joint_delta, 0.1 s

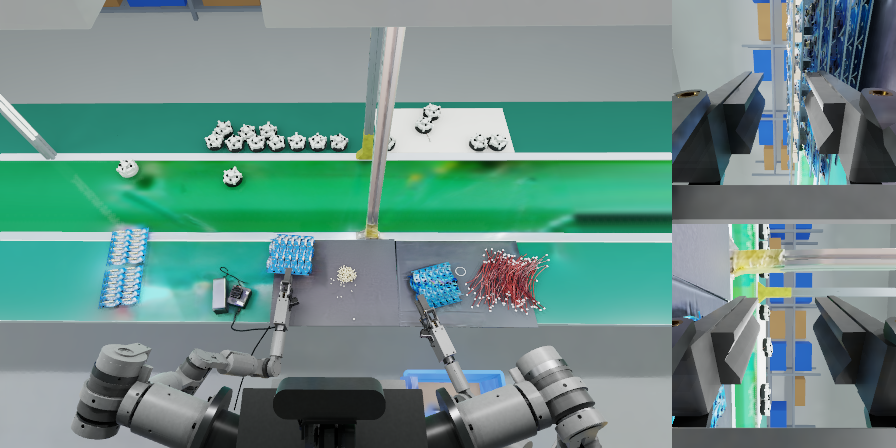R joints 77 -80 -118 -79 -132 39 59, 388 -290 134, 94 34 0, 0 1 100, 35. L joints 64 96 15 -28 51 84 -63, 521 184 61, 100 -8 1, 0 -1 -100, 27. Camera -80 -19 1463, 51 2 -86, 1 -100 -1

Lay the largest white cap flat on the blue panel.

R500500500500500500500503 L510495499474505520514501
